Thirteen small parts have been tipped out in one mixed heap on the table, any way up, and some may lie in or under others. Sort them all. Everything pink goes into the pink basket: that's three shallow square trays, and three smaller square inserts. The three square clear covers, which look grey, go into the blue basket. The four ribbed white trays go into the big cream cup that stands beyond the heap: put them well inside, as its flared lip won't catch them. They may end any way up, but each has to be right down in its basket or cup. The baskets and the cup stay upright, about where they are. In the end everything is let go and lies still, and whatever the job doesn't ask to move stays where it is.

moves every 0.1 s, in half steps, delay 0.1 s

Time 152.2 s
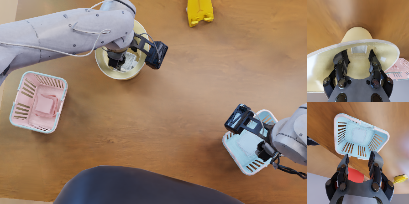C579 R574730267500600500561500579061e615634210 L480746330500600501462501408059e426638293

L500484500
L500468500
L499440503
L501422502
L502408506
L501406504
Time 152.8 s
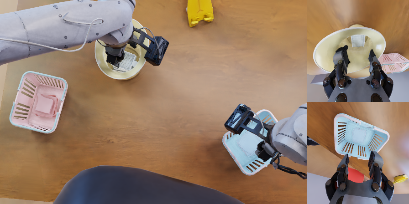C579 R574730267500600500561500579061e615634210 L480733329500600500462500408059e422632294

L502420506
L501436504
L499466503
L499488503
hold
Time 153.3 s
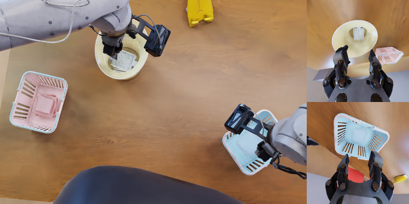C579 R574730267500600500561500579061e615634210 L481718330500600501462501408059e419623294

hold
hold
hold
hold
hold
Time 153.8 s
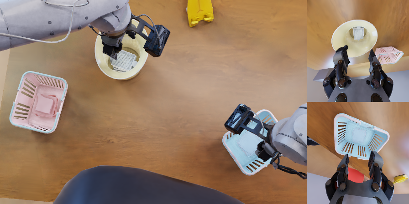C579 R574730267500600500561500579061e615634210 L480718330500600501462501408059e418623294

hold
hold
hold
hold
hold
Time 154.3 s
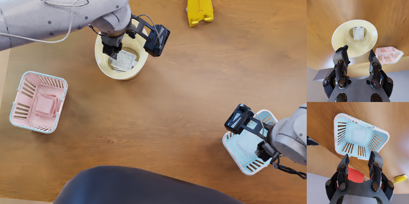C579 R574730267500600500561500579061e615634210 L480718330500600501462501408059e418623294

hold
hold
hold
hold
hold
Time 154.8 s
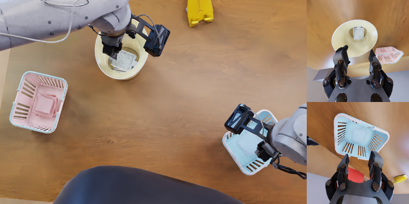C579 R574730267500600500561500579061e615634210 L480718330500600501462501408059e418623294

done
